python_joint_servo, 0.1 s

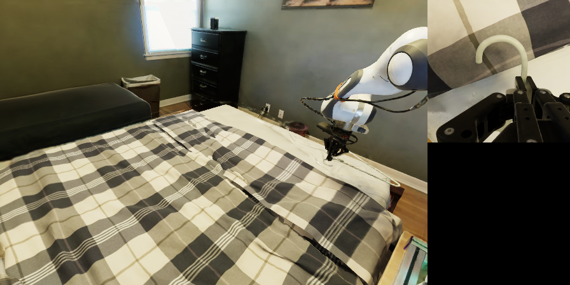R joints -24 40 -23 -104 28 136 47, 455 -441 153, 3 9 -100, 93 -37 0, 7. Camera 189 540 721, 65 -56 -52, -63 -77 4
arm.servo_j([-0.415, 0.700, -0.409, -1.808, 0.494, 2.370, 0.820])
arm.gripper.move(0.007)

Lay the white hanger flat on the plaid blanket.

arm.servo_j([-0.362, 0.577, -0.383, -2.001, 0.467, 2.475, 0.697])
arm.gripper.move(0.000)
